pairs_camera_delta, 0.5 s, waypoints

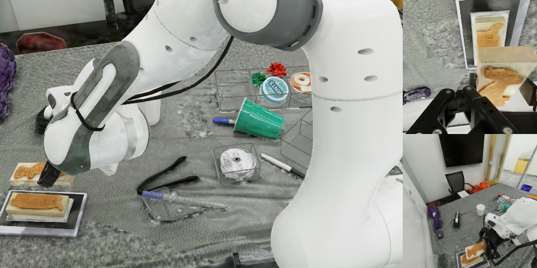R -329 85 1012, -51 57 64, -13 69 -71, 52. Camera 924, 0 -71 -71

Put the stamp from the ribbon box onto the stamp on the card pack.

position x=-37 y=+37 z=+43 rotation rx=+1.3 ry=-5.6 rz=+1.1 grip=-40
